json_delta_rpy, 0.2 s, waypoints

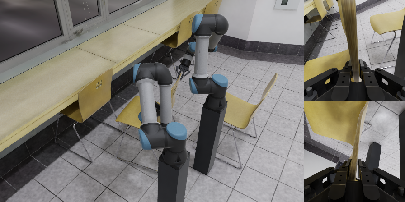R 374 -421 46, -1 69 -73, -90 -32 -30, 13. L 324 -52 -30, 9 -87 -48, -96 5 -27, 12. Camera -466 1230 1249, 44 -65 -62, -83 -56 0

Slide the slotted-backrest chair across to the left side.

{"right": {"position": {"x": 0.6, "y": -25.1, "z": 1.2}, "rotation": {"roll": 0.2, "pitch": -0.1, "yaw": -0.2}, "grip": 0.00}, "left": {"position": {"x": -0.1, "y": -25.9, "z": 0.9}, "rotation": {"roll": -0.4, "pitch": -0.4, "yaw": -0.3}, "grip": 0.01}}
